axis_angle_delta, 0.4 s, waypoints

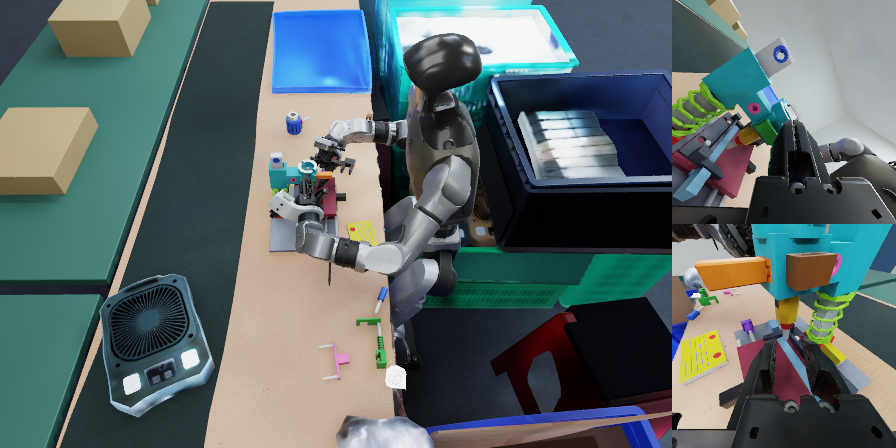R 276 -68 90, 46 85 -25, 88 -48 0, 27. L 297 7 189, 5 -99 10, -50 6 86, 0. Camera 260 737 948, -3 -61 -79, -100 5 0

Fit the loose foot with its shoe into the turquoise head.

right position: 0.0 -0.1 0.1; rotation: 0.97 -0.22 -0.05 0.2; gripper: 2.8
left position: 0.7 3.0 2.8; rotation: 0.45 -0.50 0.74 6.4
